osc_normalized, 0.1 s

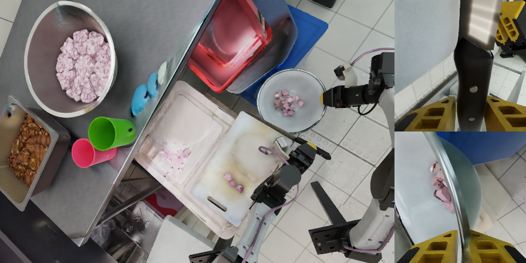R 437 -325 -19, 24 67 -71, -20 -68 -71, 7. L 301 -225 22, 36 -76 -54, 42 -38 82, 24. Camera 422 -157 869, 7 31 -95, -34 -88 -32

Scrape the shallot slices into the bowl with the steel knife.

[-0.001, -0.005, 0.000, -0.004, -0.002, -0.005, 1.00, -0.003, 0.003, -0.012, 0.008, 0.009, -0.001, 1.00]
